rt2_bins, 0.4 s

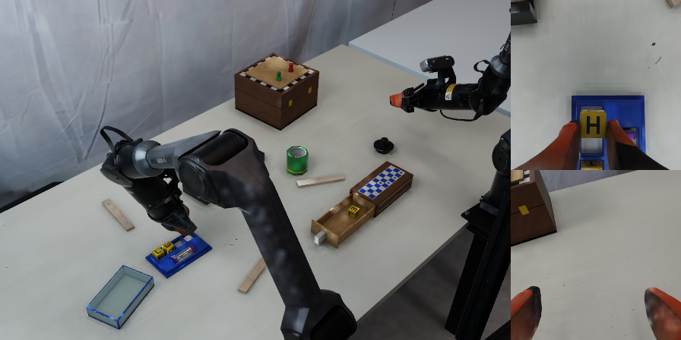R 322 -388 106, 89 -8 -45, -19 -96 -20, 71. L 402 237 53, -5 -42 -91, -100 3 4, 17. Camera -301 715 870, 56 -54 -63, -70 -72 0

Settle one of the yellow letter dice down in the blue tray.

0 128 128 128 128 128 128 73 128 127 125 126 128 127 251
